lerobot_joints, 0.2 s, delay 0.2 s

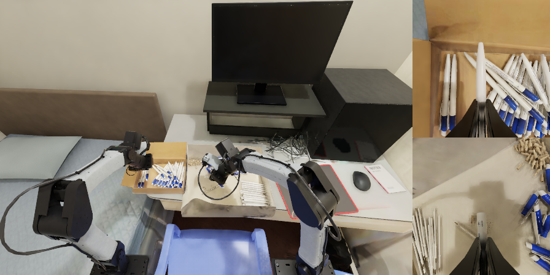R joints 38 111 80 -32 -20 -21, 331 -4 79, 14 53 -83, 90 -42 -12, 9. L joints -4 93 66 -37 2 -10, 384 300 98, 44 -6 -90, 7 -99 10, 9. Camera -105 -14 791, 70 4 -72, 3 -100 -3
{"right_j1.pos": 37.7, "right_j2.pos": 110.5, "right_j3.pos": 80.1, "right_j4.pos": -31.9, "right_j5.pos": -19.9, "right_j6.pos": -20.6, "right_grip.pos": 9, "left_j1.pos": -3.9, "left_j2.pos": 92.8, "left_j3.pos": 65.5, "left_j4.pos": -36.6, "left_j5.pos": 1.7, "left_j6.pos": -9.8, "left_grip.pos": 9}

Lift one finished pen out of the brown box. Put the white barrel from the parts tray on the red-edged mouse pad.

{"right_j1.pos": 29.7, "right_j2.pos": 99.1, "right_j3.pos": 87.9, "right_j4.pos": -62.7, "right_j5.pos": -6.5, "right_j6.pos": -37.4, "right_grip.pos": 4, "left_j1.pos": -10.4, "left_j2.pos": 90.2, "left_j3.pos": 85.1, "left_j4.pos": -58.2, "left_j5.pos": 25.0, "left_j6.pos": -18.6, "left_grip.pos": 4}
